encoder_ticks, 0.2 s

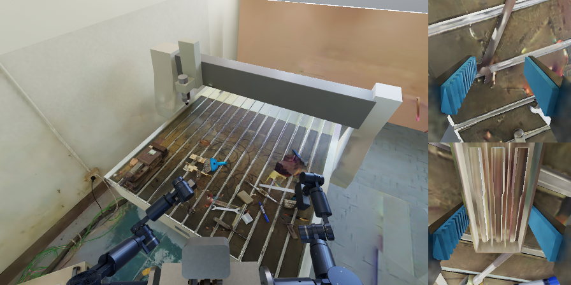R joints 156 -76 71 29 35 -91 -82, 527 -519 26, 4 21 -98, -98 20 0, 51. L joints -134 -106 139 -71 -13 102 -95, 539 165 127, 25 0 -97, 66 -73 17, 43. Camera -72 -34 1257, 69 1 -72, -1 -100 -3
3820,1183,2854,2375,2449,1009,1119,51,522,846,3625,1240,1903,3205,969,43

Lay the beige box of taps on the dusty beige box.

3818,1190,2858,2413,2451,982,1133,9,522,846,3625,1240,1903,3205,969,42
